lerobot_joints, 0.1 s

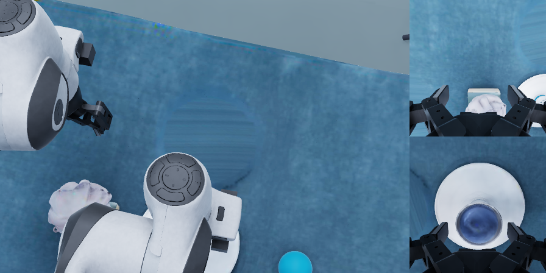R joints -42 -55 92 -147 70 120 42, 302 42 108, 0 0 -100, -100 0 0, 85. L joints 34 -13 -33 -148 -10 136 -36, 430 263 198, 0 0 -100, 0 -100 0, 84. Camera 141 -24 1003, 36 7 -93, 18 -98 0
{"right_j1.pos": -42.2, "right_j2.pos": -54.5, "right_j3.pos": 91.9, "right_j4.pos": -146.6, "right_j5.pos": 70.1, "right_j6.pos": 120.2, "right_j7.pos": 42.3, "right_grip.pos": 100, "left_j1.pos": 34.2, "left_j2.pos": -13.3, "left_j3.pos": -33.1, "left_j4.pos": -147.8, "left_j5.pos": -10.2, "left_j6.pos": 135.9, "left_j7.pos": -35.9, "left_grip.pos": 99}

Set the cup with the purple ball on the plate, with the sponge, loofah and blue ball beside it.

{"right_j1.pos": -40.7, "right_j2.pos": -54.4, "right_j3.pos": 89.1, "right_j4.pos": -146.7, "right_j5.pos": 67.8, "right_j6.pos": 118.4, "right_j7.pos": 43.2, "right_grip.pos": 100, "left_j1.pos": 34.2, "left_j2.pos": -13.3, "left_j3.pos": -33.1, "left_j4.pos": -147.8, "left_j5.pos": -10.2, "left_j6.pos": 135.9, "left_j7.pos": -35.9, "left_grip.pos": 100}
